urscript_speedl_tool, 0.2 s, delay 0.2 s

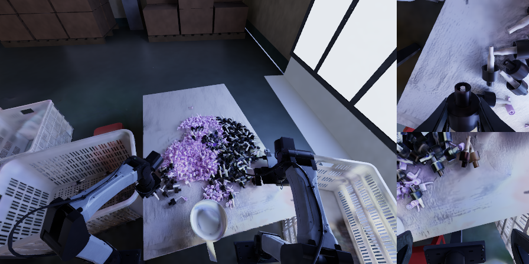R 286 644 289, 0 99 16, 100 0 -3, 98. L -229 748 286, -1 100 -1, 69 1 72, 28. Camera 856, -1 75 67, 100 2 0

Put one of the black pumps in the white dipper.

speedl(in_tool([0.000, 0.000, 0.000, 0.00, 0.00, 0.00]), a=5) # right
rq_move(0) # right
speedl(in_tool([-0.108, 0.050, -0.012, 0.04, 0.03, 0.09]), a=5) # left
rq_move(255) # left
